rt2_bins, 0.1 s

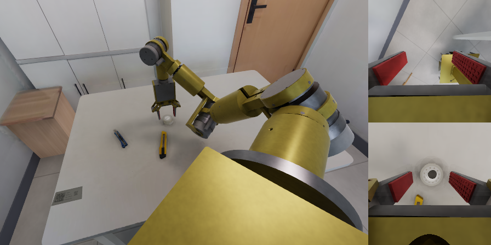R 485 -514 41, 0 0 -100, -61 -79 0, 70. L 411 425 67, 0 -2 -100, -1 -100 2, 83. Base. Head -54 46. Camera 36 -52 644, 42 -56 -71, -81 -59 0

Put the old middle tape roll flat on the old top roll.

0 129 128 125 128 127 128 42 128 128 128 128 128 128 0 128 128 128 128 128
